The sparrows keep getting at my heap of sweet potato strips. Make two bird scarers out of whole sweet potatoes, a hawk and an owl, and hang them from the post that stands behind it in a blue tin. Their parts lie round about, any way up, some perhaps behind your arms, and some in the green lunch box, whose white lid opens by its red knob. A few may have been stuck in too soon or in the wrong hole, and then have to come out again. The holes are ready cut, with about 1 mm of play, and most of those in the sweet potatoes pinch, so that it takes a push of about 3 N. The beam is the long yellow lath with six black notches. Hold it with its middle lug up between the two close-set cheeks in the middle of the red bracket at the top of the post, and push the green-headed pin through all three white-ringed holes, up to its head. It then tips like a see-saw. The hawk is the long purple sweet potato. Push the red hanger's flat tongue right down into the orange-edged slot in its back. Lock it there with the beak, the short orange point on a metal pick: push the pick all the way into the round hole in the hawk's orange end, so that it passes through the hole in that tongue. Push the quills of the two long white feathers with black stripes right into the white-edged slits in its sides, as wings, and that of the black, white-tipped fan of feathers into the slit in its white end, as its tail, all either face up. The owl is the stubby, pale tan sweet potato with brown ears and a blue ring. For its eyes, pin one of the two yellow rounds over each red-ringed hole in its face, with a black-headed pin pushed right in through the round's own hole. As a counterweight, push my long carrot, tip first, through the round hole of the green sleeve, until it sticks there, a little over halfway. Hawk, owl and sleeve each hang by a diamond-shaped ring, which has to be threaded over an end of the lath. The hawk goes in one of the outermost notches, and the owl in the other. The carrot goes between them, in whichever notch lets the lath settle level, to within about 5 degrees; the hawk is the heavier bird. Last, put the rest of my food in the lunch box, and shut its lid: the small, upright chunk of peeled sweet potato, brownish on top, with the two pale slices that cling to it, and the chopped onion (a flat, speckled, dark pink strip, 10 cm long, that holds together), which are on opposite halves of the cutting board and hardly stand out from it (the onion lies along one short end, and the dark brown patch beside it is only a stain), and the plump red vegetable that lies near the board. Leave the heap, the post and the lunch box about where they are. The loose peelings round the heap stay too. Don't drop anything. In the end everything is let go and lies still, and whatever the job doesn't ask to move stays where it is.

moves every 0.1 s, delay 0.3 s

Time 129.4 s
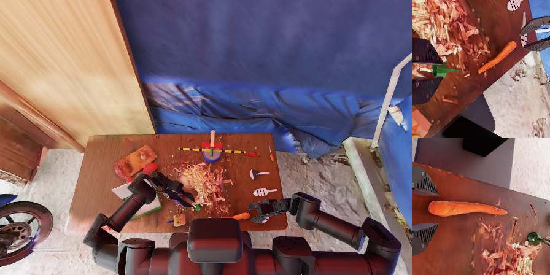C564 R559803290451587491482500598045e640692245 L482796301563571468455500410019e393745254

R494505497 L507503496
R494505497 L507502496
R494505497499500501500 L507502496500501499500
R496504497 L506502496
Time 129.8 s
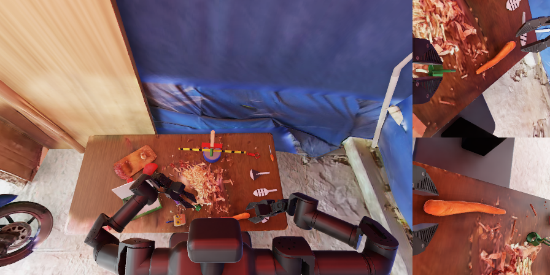C564 R557804290451587491482500598045e640694246 L484796301563571469455500410019e394746254

R497505497 L505503497
R496506497 L505504497
R496508497 L506505496
R497508498 L506505496
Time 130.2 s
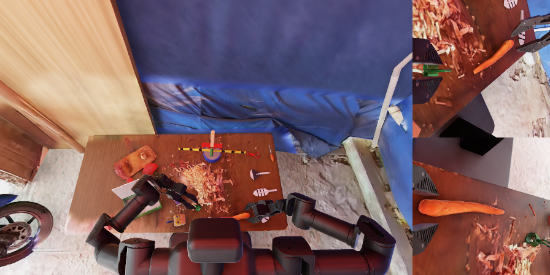C564 R555805289450586491482500598045e640696247 L486797299563571468455500411019e395747254

R497507497 L506505496
R496507497 L506505496
R497506497 L505504497
R497507498 L504504497
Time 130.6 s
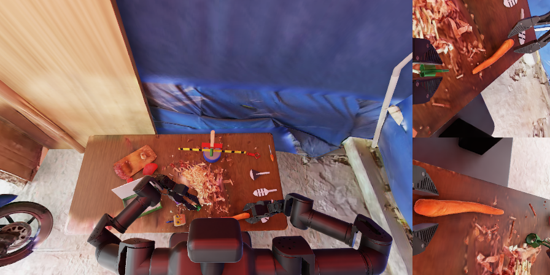C564 R554807289450586491482500598045e639698249 L488799299563571468455501411019e396748254

R498507498 L504505497
R497507497 L505506497
R499505498500501500460 L503504497499500500481
R500503498500501500460 L501501498499500500481
